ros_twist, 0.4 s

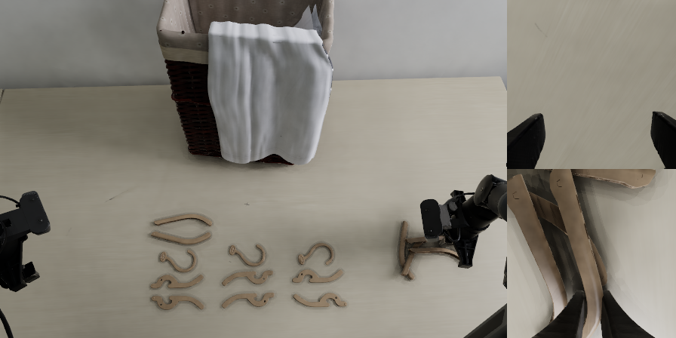R 279 -433 18, 0 -1 -100, 99 -15 0, 12. L 205 427 124, 2 2 -100, -84 -54 -2, 80. Camera -2 3 855, 48 -1 -88, 0 -100 1

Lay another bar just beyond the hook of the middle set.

right_twist: {linear: {x: -0.001, y: 0.000, z: 0.110}, angular: {x: 0.00, y: -0.01, z: 0.00}}
right_gripper: {position: 0.000}
left_twist: {linear: {x: 0.000, y: 0.000, z: 0.000}, angular: {x: 0.00, y: 0.00, z: 0.00}}
left_gripper: {position: 0.080}
